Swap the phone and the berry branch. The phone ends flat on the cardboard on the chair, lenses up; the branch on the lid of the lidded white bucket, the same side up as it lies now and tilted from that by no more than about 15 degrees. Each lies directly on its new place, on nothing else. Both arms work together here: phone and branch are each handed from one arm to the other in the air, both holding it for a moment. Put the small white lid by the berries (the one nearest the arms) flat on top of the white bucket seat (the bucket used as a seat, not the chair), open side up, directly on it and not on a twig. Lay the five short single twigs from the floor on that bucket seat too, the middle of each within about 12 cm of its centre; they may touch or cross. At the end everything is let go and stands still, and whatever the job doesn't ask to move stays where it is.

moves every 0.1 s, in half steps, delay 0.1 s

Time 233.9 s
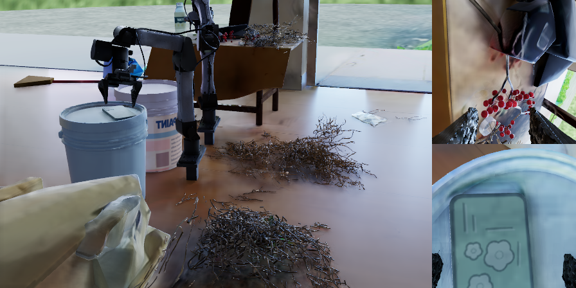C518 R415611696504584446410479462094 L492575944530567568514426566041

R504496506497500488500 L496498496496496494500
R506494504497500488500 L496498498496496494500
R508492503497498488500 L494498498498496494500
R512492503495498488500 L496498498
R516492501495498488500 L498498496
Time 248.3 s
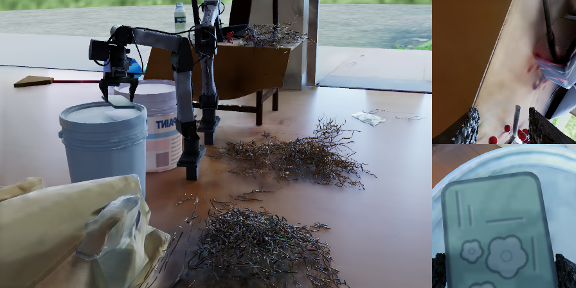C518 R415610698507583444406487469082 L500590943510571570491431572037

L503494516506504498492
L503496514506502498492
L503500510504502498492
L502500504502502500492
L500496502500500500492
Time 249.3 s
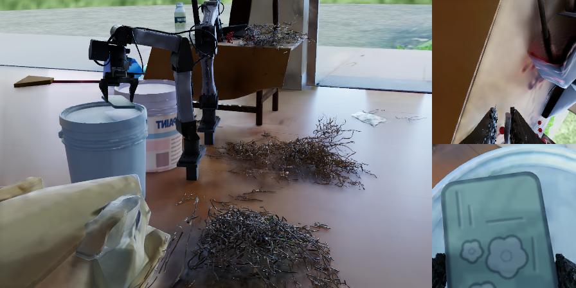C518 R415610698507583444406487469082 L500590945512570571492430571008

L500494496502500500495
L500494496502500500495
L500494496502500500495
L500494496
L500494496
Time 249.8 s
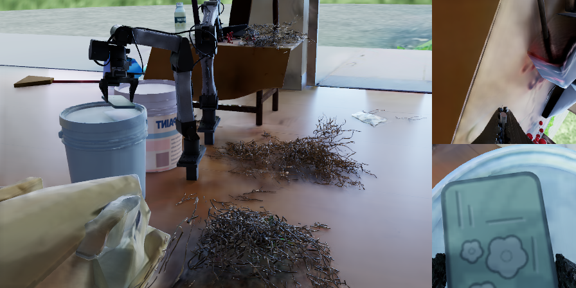C518 R415610698507583444406487469082 L500590945512569571492430570003

L500494498
L500494498
L494490504502500500506
L491488511
L474476524
L463474537
L455474540494502500500
L456482531490504501500
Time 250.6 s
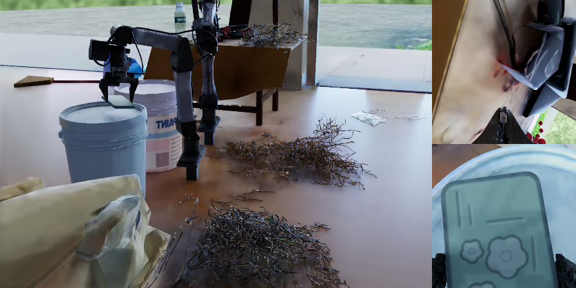C518 R415610698507583444406487469082 L493580950510564576490424565003

L461480511488506501500
L464476497488506501500
L468474480488508499500
L474478472486508499500
L488504477482508497500
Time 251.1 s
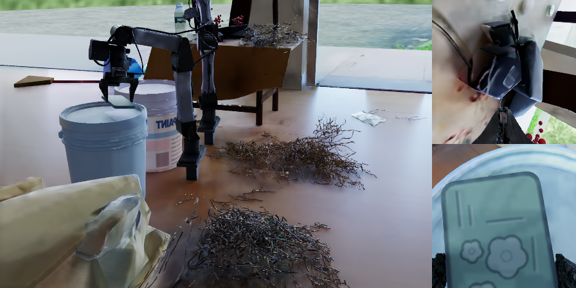C518 R415610698507583444406487469082 L483565950507559580491420560003

L503528486480508496500
L510548495475506494500
L506546504479504494500
L505538508484502495500
L503534508486502497500
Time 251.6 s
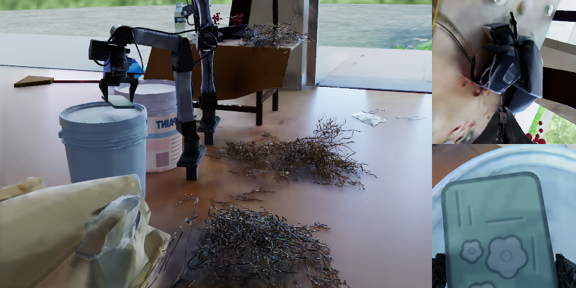C518 R415610698507583444406487469082 L483566948510563577492423563003

L503532508488502497500
L501526508490502497500
L502516506494502498500
L500504502
hold
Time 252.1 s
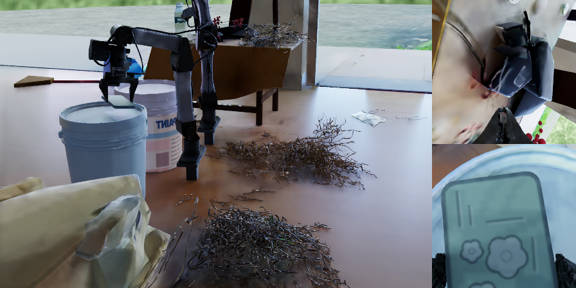C518 R415610698507583444406487469082 L484570949512567573492427568003

L500496498
L500496498
L500496498
L500496498
L500496498
L500496498
L500496498
L500496498
R528490496502494506490 L499486484506504496500
R554478492503488512490 L500474470511508491500
R577466490504484520490 L503464456517512489500
R572466496501486518490 L511464457517514491500
R579474504503486518490 L521462460521518490500
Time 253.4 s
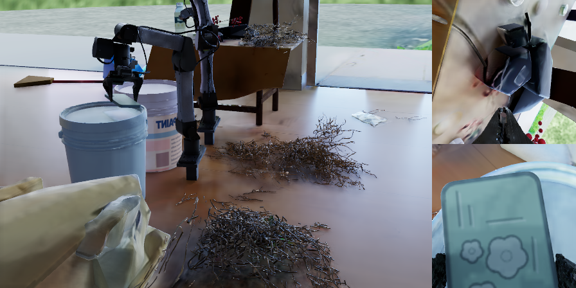C518 R424605695505583444410479461082 L482568944517563575489425565003

R583492504507486513490 L524466470525522492500
R594502501513482511490 L522470474527524490500
R573502504511486509490 L519468485528520494500
R569504509509486509490 L525462486530524496500
R573514512513486509490 L531464484532526498500
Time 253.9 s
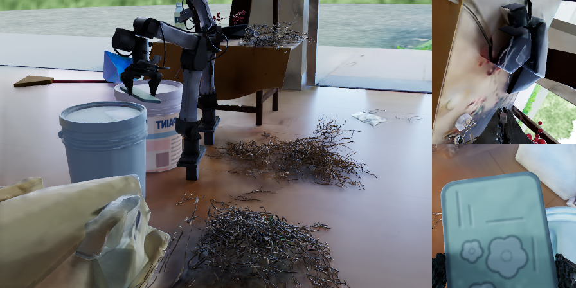C518 R437603693506584447417474450082 L484567938527556578490421560003

R591520509515480509490 L530470478532528498500
R569512511511486509490 L527470482528522500500
R564514517511486509490 L533470481530524502500
R566522519513484509490 L537474481530526502500
R582528520515478509490 L538482475530528500500
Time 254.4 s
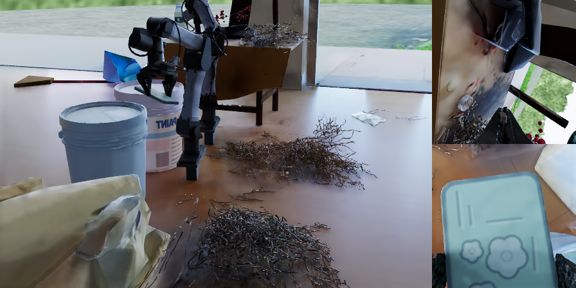C518 R454605692511588453427475436082 L489566933538547580494415553003

R562522519513484507490 L531478482528524502500
R556522526511486509490 L537480481528526502500
R558528528513484509490 L542486479526530504500
R575534530513478511490 L548494474526532502500
R550524524509486509490 L537488481522524502500
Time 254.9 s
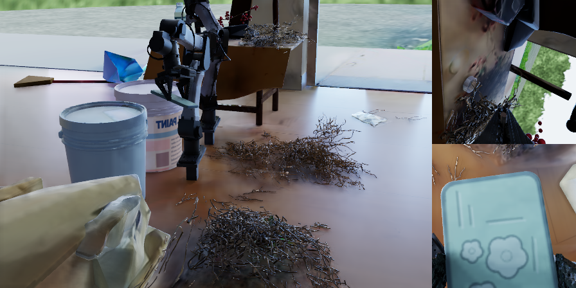C518 R472609694518591463443479420082 L496568928551538577500410544003

R544524529509488511490 L542490479520526504500
R546526531509486511490 L550492478520530504500
R563532537511478511490 L558502473518534505500
R563532541509476511490 L566504471514538505500
R560532546509476511490 L568502469512540505500
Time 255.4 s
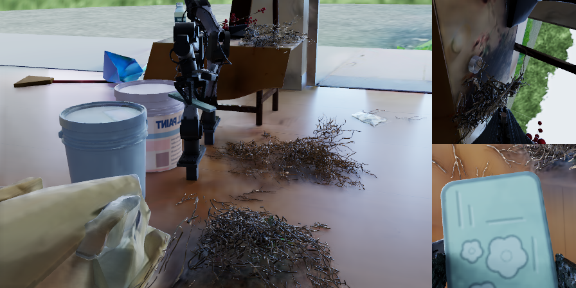C518 R487613700522594473460483410082 L504569924562534570508408537003

R556532546509478511490 L566506469510538505500
R552530550507478510490 L566514465504538504500
R550530554507478510490 L565518459500536504500
R546530555505478510490 L563518457498536504500
R545528559505476508490 L561520455494534504500
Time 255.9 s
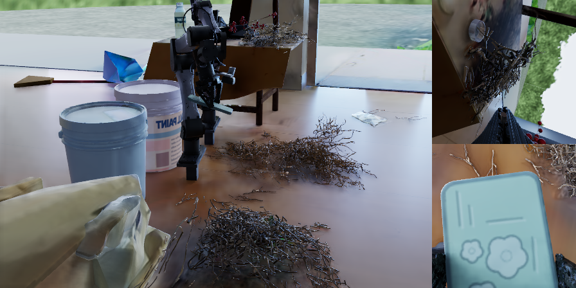C518 R500617709525595483480488403082 L515571920574535557519407532003

R541528561505478508490 L559522453492534507500
R539526561505478508490 L555524454492532507500
R535524564504478506490 L549524454493530509500
R531522566504478506490 L545526456491528513500
R527522568502478506490 L541528459491528513500
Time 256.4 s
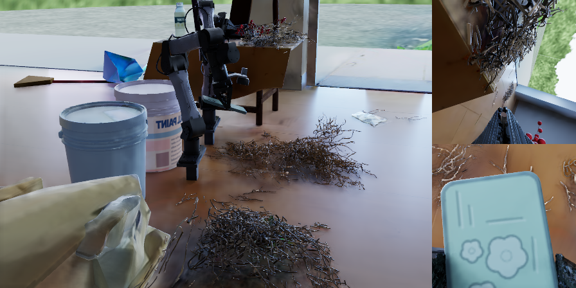C518 R513621725525597497505496400082 L527575911584540536531409528003

R524518572502476504490 L537526459491526515500
R518518575502476504490 L535524457493526517500
R515516571502478502490 L533522455493526517500
R510514575504478502490 L531520454495526516500
R506510578504478502490 L529522454495526516500
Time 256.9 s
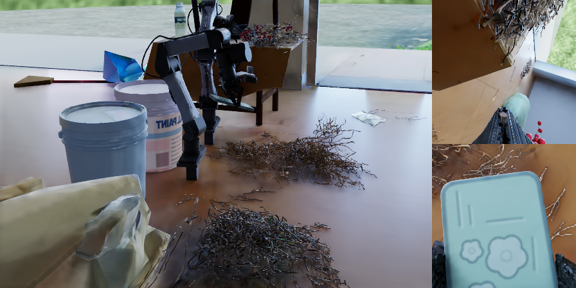C518 R518622740523597506525500403082 L534578903586547520542413525003

R504508578504476500490 L527524454495526516500
R496504581504476500490 L524524452495526516500
R492502583506476498490 L522524450497526518500
R490498581506476498490 L522522450497526518500
R484492579506476496490 L520524448499526516500
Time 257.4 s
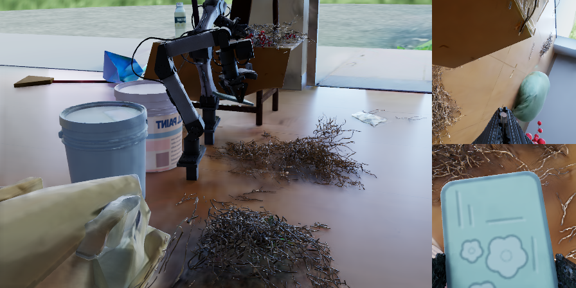C518 R518622760519597516548505413082 L541583892584555500554417516003

R480488580506476494490 L518526446499526516500
R478482578505476492490 L516526447501526516500
R474472574507476489490 L516532443499526514500
R473464570507476485490 L514536441499526514500
R471462566507476485490 L514540441501526512500
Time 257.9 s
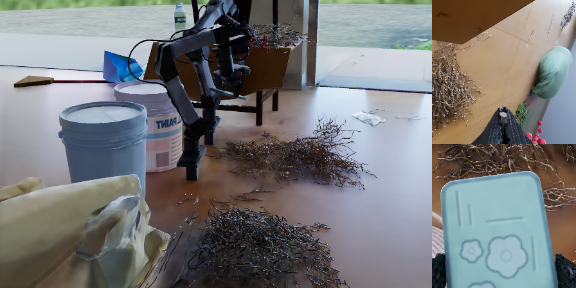C518 R511619778515596524568508427082 L546587881578561483562422504003

R465464561509476485490 L514536441503526508500
R460464557509478485490 L517534440504526504500
R460464551509480485490 L520530446504524502500
R458458549509478483490 L524530446504524498500
R457456545511480481490 L526530448504524496500
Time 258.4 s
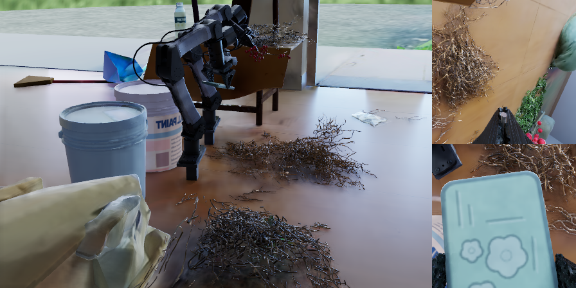C518 R499613792511594533583510445082 L549595867570563466564424490003

R459460541511480483490 L526528450504522496500
R457462537513480485490 L528524450504524494500
R455462538513480485490 L530524452503524492500
R457462535515480485490 L529522454501522492500
R453462536515480487490 L529520454502524494500
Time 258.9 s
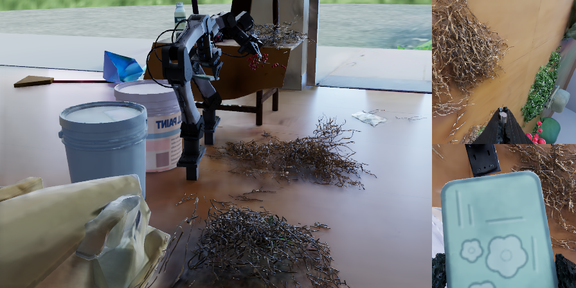C518 R485606799505591542593510466082 L553602855561563452560424477003

R453464536517480487490 L528516452504526494500
R455466538517482487490 L527516456504524496500
R451468536519480488490 L531522458502526500500
R447468538521480488490 L531526458502528502500
R449468540521480490490 L529524460504528500500
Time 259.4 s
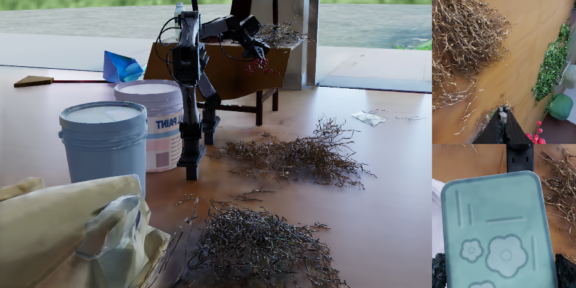C518 R469603803496589545599510488082 L557605845551563442556424466003

R445470540521480492490 L527522456504530500500
R441472541523480492490 L524518452504532498500
R441476539523480492490 L525516454504532500500
R436478535524478494490 L526512452504534498500
R434482535524478494490 L526506450504534496500
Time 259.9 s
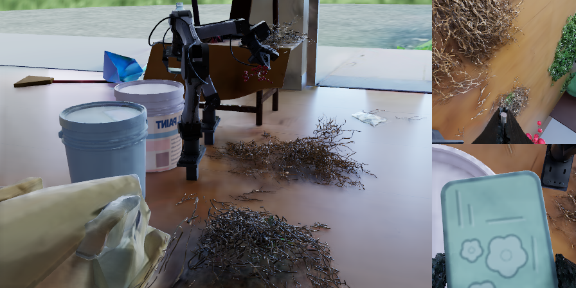C518 R454602804486588546599510510082 L561611837536567435551427454003

R432484533524478494490 L522502448502534494500
R428490530522478494490 L520504446500534494500
R428496528522478494490 L520506444500534496500
R430500525520478494490 L520506444498534496500
R454498526520488496490 L515500457498526496500
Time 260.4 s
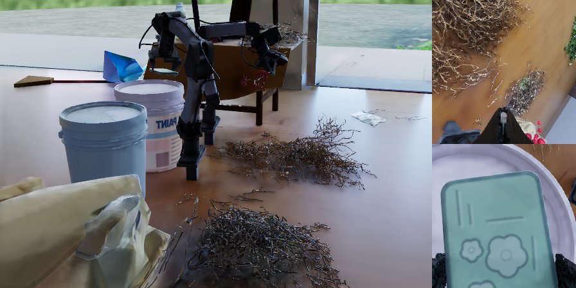C518 R438603803477587545594508532082 L565615828522569431542429443003

R462504525518492497490 L511498461496522496500
R467508521516494495490 L509496463496520496500
R465510519516492495490 L509496461496520496500
R467508521516494495490 L507500463496518498500
R476506522516498497490 L506498467496516498500
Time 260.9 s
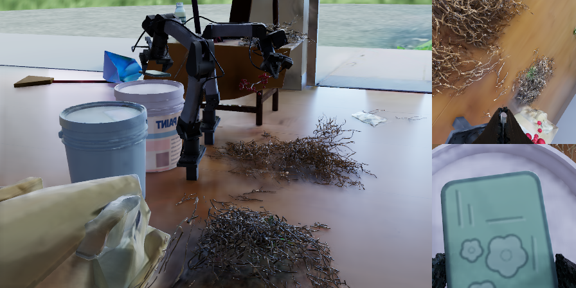C518 R431605802474587543591507541082 L566617823516569430536429439003

R480504524516498497490 L506494471496514498500
R482504523516500497490 L506494473494512498500
R482504523516500497490 L506494473494512498500
R482504523516500497490 L504496474494512500500
R484504523516500497490 L506496473496512498500
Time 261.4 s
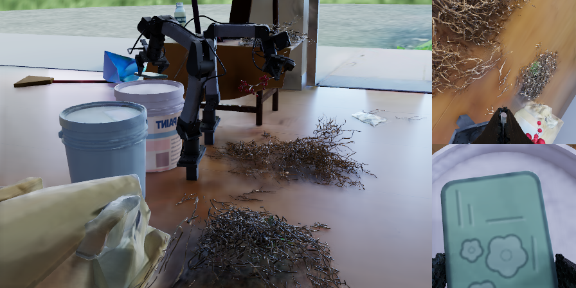C518 R427606801472586542589506545082 L567618821513569429533429437003

R488502525516502497490 L504492478496510498500
R494500527514504497490 L501490482494508498500
R496498526514504499490 L501490484494506500500
R498498526514504499490 L501490484494504500500
R498496526516504499490 L501492486494504500500
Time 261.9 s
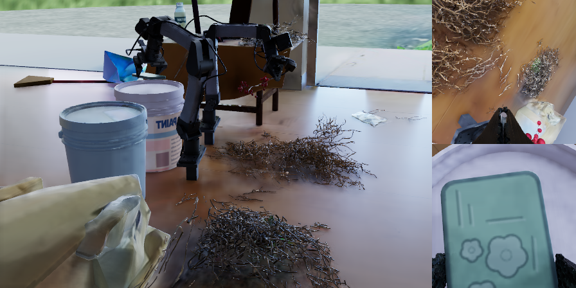C518 R426606801472587542588506547082 L567618819511569428530429437003

R500496526516504499490 L501492488
R500496522514504499490 L501496492
R499492516510504499490 L502496494
R501492508508502499490 L500498498
R500494502
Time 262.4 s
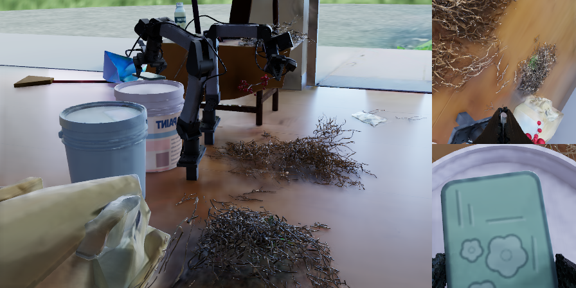C518 R426607804474584547589502545082 L567617818510567427529428438003

R500496500
hold
hold
R502498498
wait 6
R483516489500492498490 L506512477502510500500
R463534483500484496490 L511524455502520500500
